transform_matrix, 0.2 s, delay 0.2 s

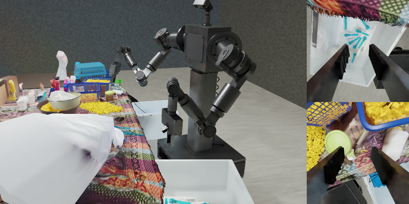R 482 -639 158, 23 -4 -97, -52 -85 -9, 42. L 422 526 128, 2 -2 -100, 1 -100 2, 31. Camera 935 1679 815, -32 -88 -34, -94 34 0
right matrix: 0.821 -0.522 0.232 0.482 -0.528 -0.848 -0.039 -0.639 0.217 -0.091 -0.972 0.158; gripper: 0.042
left matrix: 1.000 0.006 0.018 0.422 0.006 -1.000 -0.024 0.526 0.018 0.025 -1.000 0.128; gripper: 0.031

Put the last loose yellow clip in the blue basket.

right matrix: 0.799 -0.544 0.256 0.461 -0.518 -0.839 -0.167 -0.646 0.305 0.000 -0.952 0.084; gripper: 0.040
left matrix: 1.000 0.006 0.019 0.422 0.006 -1.000 -0.025 0.526 0.019 0.025 -1.000 0.128
